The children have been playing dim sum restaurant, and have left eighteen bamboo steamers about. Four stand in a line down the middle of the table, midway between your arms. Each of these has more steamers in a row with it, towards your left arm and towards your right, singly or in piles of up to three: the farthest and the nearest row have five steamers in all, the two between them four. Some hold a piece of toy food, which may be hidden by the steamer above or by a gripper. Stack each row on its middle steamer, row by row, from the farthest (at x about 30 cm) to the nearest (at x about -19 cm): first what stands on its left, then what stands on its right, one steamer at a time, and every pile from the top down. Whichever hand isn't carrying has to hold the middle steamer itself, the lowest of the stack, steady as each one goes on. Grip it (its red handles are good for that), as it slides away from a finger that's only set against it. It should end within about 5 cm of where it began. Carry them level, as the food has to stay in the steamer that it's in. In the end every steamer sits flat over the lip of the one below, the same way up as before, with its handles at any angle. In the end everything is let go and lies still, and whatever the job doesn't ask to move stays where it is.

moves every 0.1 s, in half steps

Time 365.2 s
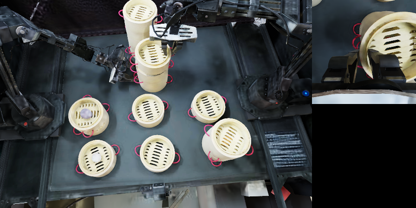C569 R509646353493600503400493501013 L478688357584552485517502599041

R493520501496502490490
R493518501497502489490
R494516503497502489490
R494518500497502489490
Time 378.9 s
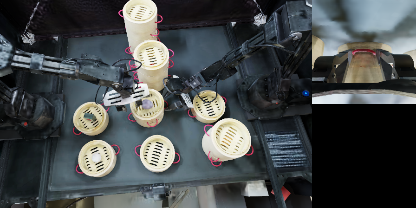C569 R507690321425561472534499406041 L476669312503600500404503473031

L445440489501502499500
L407460484
L383478480503502503500
L366496476503504500500
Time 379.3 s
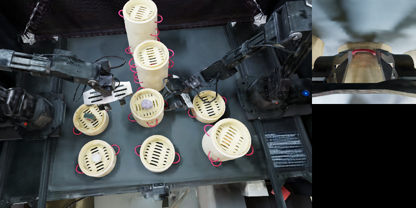C569 R507690321425561472534499406041 L463662310503600501404503474031

L358508476501506499500
L356522478501506496500
L358534479500506494500
L369546482500506494500
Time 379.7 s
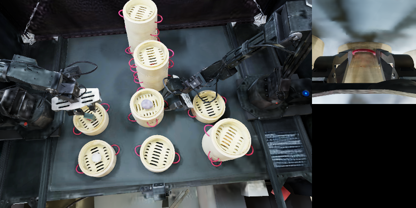C569 R507690321425561472534499406041 L435665306506600501403506478031

L380556485499506496500
L405560488497506497500
L424564493
L456544495
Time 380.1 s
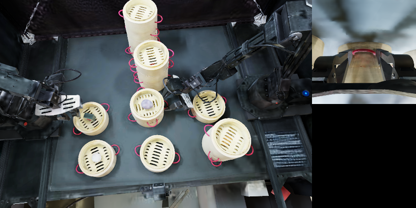C569 R507690321425561472534499406041 L420673304509600499402508481031

L477524497
L490512498
L492508500
L492508500
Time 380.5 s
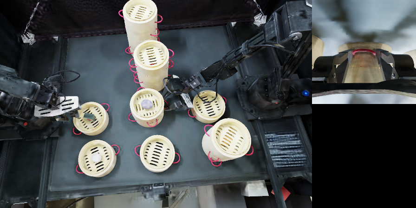C569 R507690321425561472534499406041 L419675304509600499402508481031

L492508500
L494506500
L497504500
L497504500
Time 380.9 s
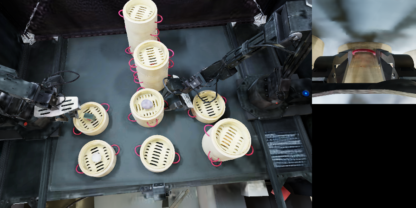C569 R507690321425561472534499406041 L418675304508600499402508481031

hold
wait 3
L501518501
L501536501
L501544501
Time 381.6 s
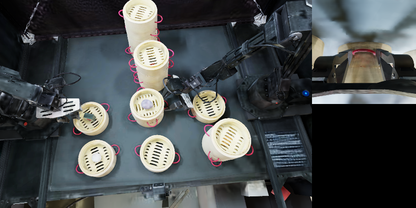C569 R507690321425561472534499406041 L418680304507600499402507481031

L500546500
L499528501
L501512501
hold
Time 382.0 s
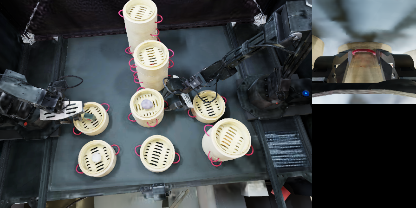C569 R507690321425561472534499406041 L418684304508600500402507481031

hold
hold
hold
L500500500500500500469
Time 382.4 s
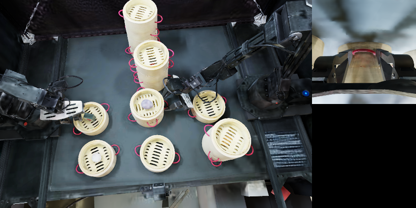C569 R507690321425561472534499406041 L418684304508600500402507481031

L500500500500500500469
L500500500500500500482
L500500500500500500489
L500498500500500500489
L500498500500502500489
L500488500
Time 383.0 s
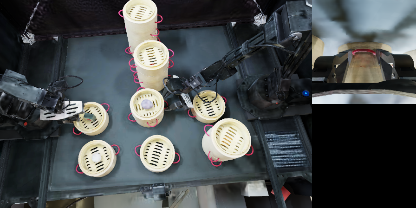C569 R507690321425561472534499406041 L418684304507600500402507481012

L500480500
L521454502501498499490
L544428505500496497490
L568404510499494496490
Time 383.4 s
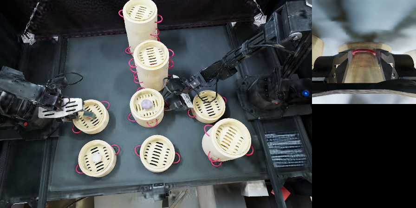C569 R507690321425561472534499406041 L421677304506600500402506480012

L582392513499494496490
L599390516
L610390519
L621406522
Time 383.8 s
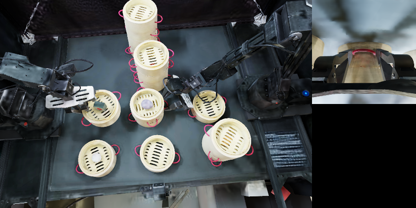C569 R507690321425561472534499406041 L435661307506600500402506479012

L628418523
L634446524500502494490
L634466524
L624488522500504492490
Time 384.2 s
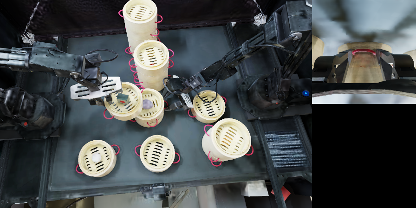C569 R507690321425561472534499406041 L457653310505600500402505480012

L613502519500504489490
L583514514499502484490
L559518507500500480490
L535504505500500483490
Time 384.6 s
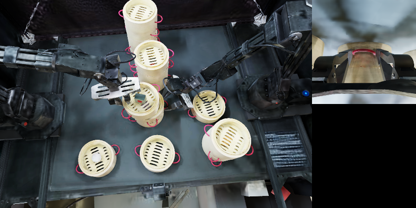C569 R507690321425561472534499406041 L472658312511599500402511482012

L517494503500500492490
L506490503
L506486503
L506484503
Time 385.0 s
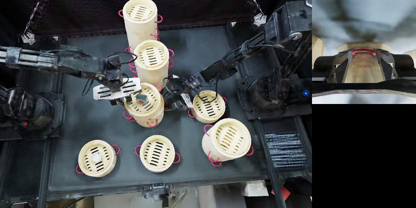C569 R507690321425561472534499406041 L473659313512599500402511482012

L506484503500500494490
L506484503500498494490
L506486503
L504486501
L506490500
L501494499
